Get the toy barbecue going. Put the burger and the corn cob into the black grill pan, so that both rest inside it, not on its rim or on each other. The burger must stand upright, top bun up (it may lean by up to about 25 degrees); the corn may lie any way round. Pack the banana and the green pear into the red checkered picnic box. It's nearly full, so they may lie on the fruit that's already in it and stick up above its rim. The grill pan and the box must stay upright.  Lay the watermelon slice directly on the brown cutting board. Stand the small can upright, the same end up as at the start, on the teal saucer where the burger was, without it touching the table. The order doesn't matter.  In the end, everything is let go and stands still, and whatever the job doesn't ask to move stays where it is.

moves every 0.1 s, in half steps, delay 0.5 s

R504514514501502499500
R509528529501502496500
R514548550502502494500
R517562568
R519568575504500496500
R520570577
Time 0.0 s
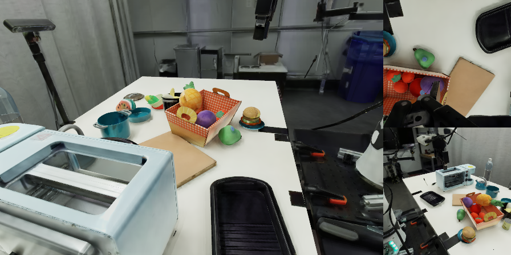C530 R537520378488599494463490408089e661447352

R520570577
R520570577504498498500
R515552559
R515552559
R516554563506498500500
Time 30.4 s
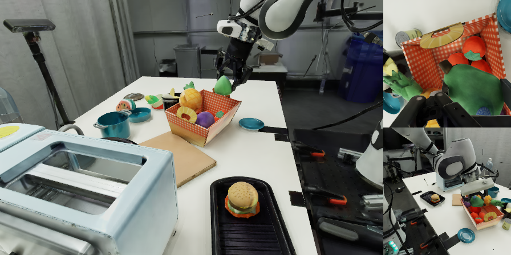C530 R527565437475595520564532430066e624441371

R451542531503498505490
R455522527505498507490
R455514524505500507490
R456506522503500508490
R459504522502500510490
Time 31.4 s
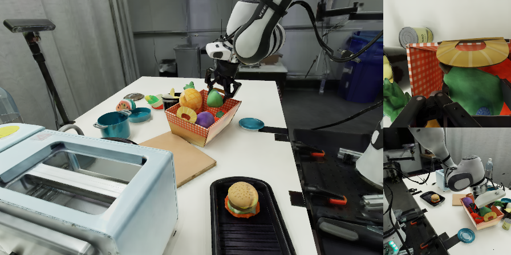C530 R520581447476594523577533445066e601447377

R466490518503502508490
R464490519503500508490
R467486519503500508490
R468480517503502508490
R470476516503502508490
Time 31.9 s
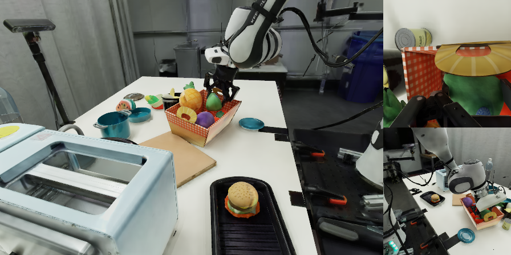C530 R519585449476594523577533445066e597449379

R470476513503502508490
R470476513503502508490
R471476512503502508490
R475480510502502507490
R482486505
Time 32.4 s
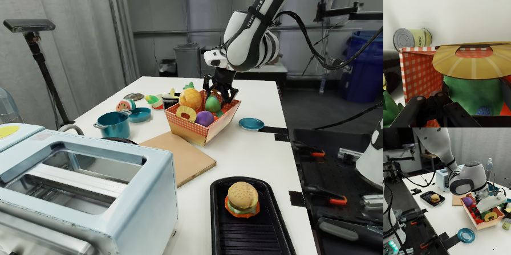C530 R518587450476594523577533445066e595450380

R490492502
R496496499
R501500499
hold
hold
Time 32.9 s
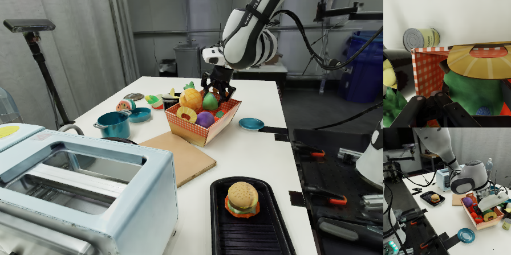C530 R516585451473593524575536445066e595450380

hold
hold
hold
hold
hold
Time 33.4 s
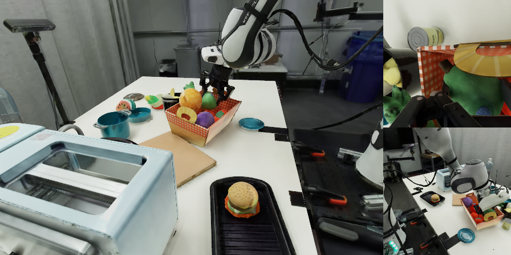C530 R515585452472593524575537445066e594451380

hold
hold
hold
hold
R501500499500500500514
R501500499500500500513
R501498499500500500513
R501498499500500500507
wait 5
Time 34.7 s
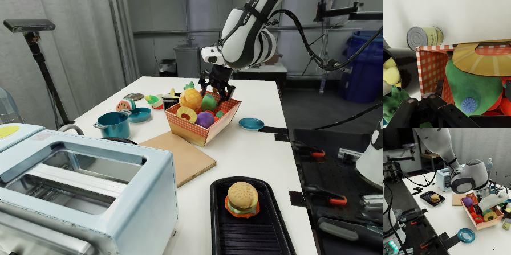C530 R515585451472593524575537445079e594450380

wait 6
R504478493494498500500
R509458487489496501500
R514430478480494501500
R520406475473494503500
R516390491465492503500
R510382506462490504500
R492390549461488505491
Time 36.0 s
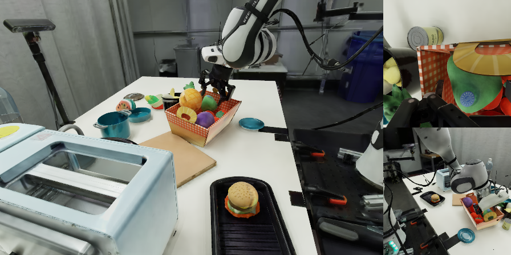C530 R515584451472593524575537445079e596450380

R477404586461488505491
R467440607461488505486
R460472614460488502494
R459504600467490500495
R456542592466490499500
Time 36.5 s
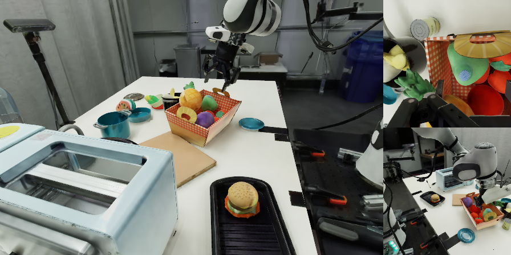C530 R518567449470595506576527441078e608445378

R452568584463488502500
R457570572466490502500
R460582572470490503500
R460588566473490503500
R461590562472490504500
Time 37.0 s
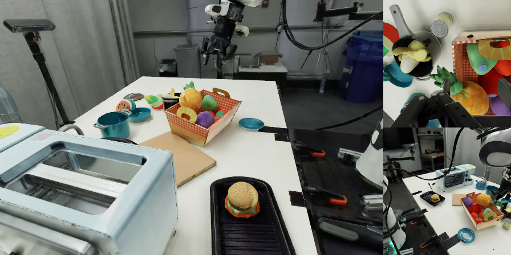C530 R517554463467593483578517440063e604448385

R467570549478492504500
R470566546480494504500
R473560540485494505500
R474554536485494505500
R478552531486496504500
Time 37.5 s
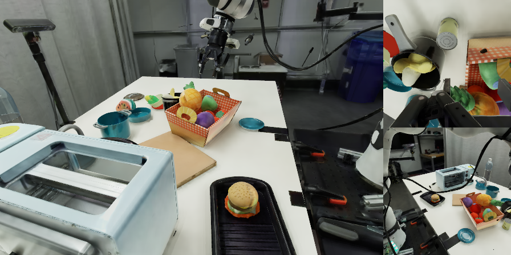C530 R512565473467588465581507441063e592461401

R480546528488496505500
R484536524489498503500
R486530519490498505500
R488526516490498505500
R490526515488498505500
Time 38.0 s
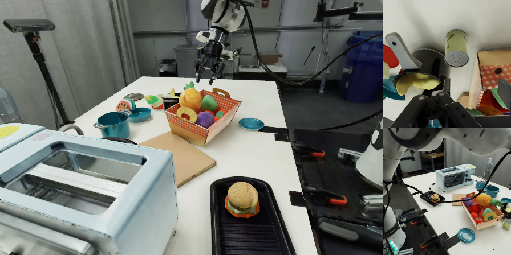C530 R509576479467584457582502443063e587474412

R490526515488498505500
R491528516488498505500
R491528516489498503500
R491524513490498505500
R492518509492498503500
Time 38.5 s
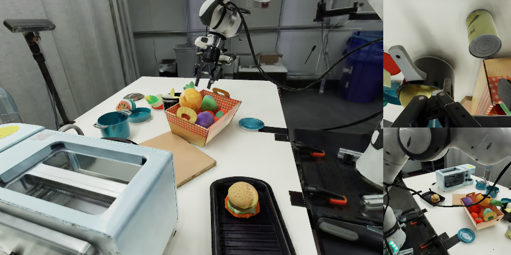C530 R508581482467583454583501444063e585480416

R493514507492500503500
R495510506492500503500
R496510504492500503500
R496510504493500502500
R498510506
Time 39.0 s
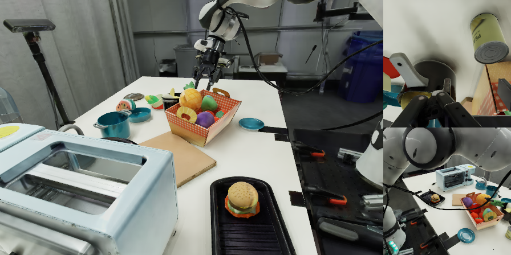C530 R507584483467581451583500444063e585485419

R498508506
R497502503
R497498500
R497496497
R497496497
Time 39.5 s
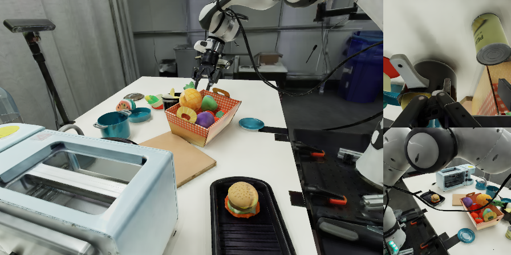C530 R507585484467580449584500445063e585487421

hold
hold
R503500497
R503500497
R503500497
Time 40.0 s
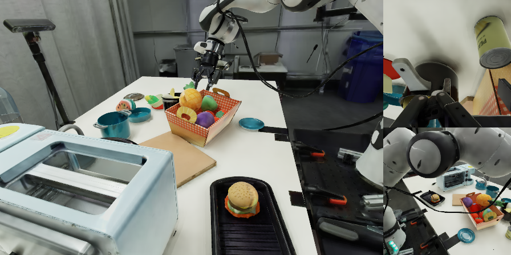C530 R506585484466579448583499445063e585490422

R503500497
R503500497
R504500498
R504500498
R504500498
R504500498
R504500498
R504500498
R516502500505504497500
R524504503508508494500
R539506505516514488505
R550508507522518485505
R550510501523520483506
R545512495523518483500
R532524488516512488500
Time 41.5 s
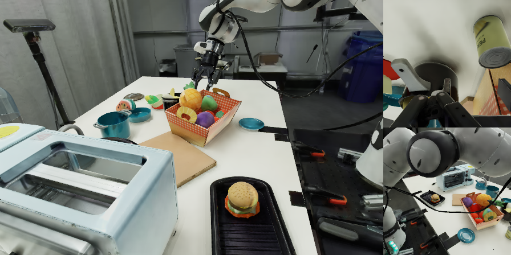C530 R507586484467579449583499444063e585488421

R519534485511508494500
R511532488507504495500
R505534494
R498528496
R493526499
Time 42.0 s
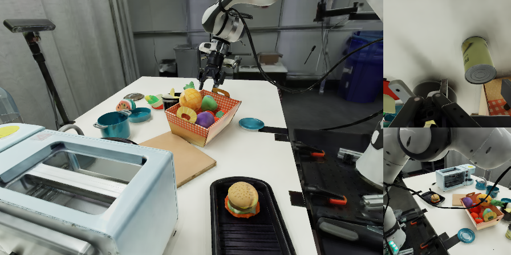C530 R514588486469587462576499435070e585480416

R490522502
R487524502
R486526504
R485528505
R485530505
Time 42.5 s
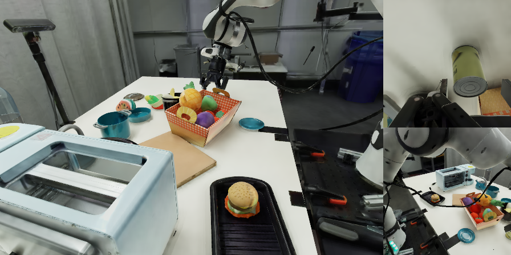C530 R516594484471589464574498433070e584478413

R485524508
R485520508
R485514508
R485512511
R485510511504498504460
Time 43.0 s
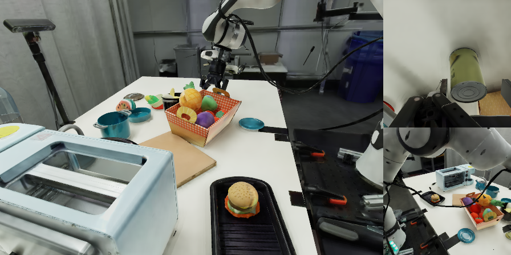C530 R516596482472589465574497433070e584478413

R485510511504498504460
R488510508502498504460
R492508506502498504460
R495504509500498503460
R496504507500500503460
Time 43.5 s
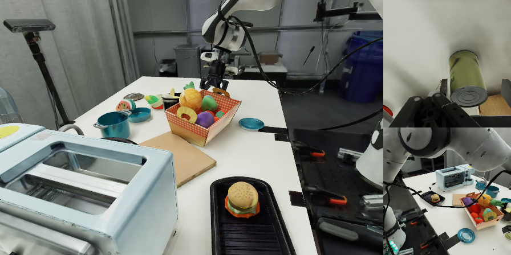C530 R516597482472589465574497433069e583479413

R496504507500500503460
R499504504499500501460
R499504501
R500504500
R500504500
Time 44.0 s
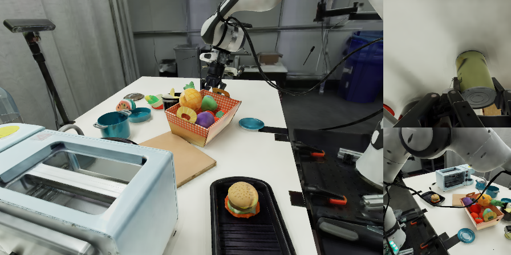C530 R515598483471590466575499433042e583479413

R501504499
R501504499
R503504497
R503504497
R503504497
